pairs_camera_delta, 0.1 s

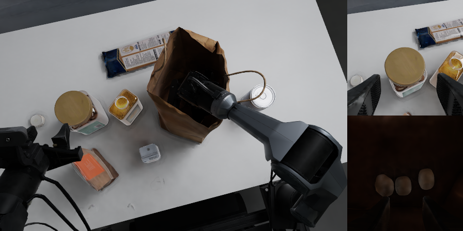R 97 -41 758, 24 9 97, 23 -97 3, 34. L -252 33 492, -6 -57 82, 100 -6 3, 60. Camera 791, 2 -17 -99

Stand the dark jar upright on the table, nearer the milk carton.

R: position x=-1 y=+0 z=-2 rotation rx=+0.3 ry=-0.2 rz=-0.1 grip=+1 | L: position x=+0 y=+0 z=+0 grip=+1
